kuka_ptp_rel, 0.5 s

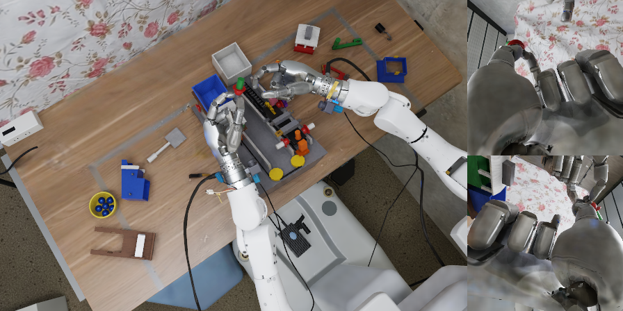R joints -55 -24 -10 -118 27 -19 17, 542 -2 354, -1 100 8, -93 -4 35, 26, tips -61 -143 236, -57 -177 236, -29 -143 139, -8 -143 134, 11 -149 126. L joints 64 15 13 -121 -36 3 8, 546 65 401, 27 -83 49, 92 6 -39, 8, tips -58 158 216, -59 176 219, -33 153 124, -12 156 120, 8 161 112. Camera 275 271 1205, 20 -14 -97, -58 -81 0

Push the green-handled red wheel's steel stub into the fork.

R: PTP_REL {A1 -1.37, A2 7.46, A3 -4.80, A4 -0.84, A5 8.93, A6 6.21, A7 -13.68}
R: GRIP(27.5)
L: GRIP(0.0)
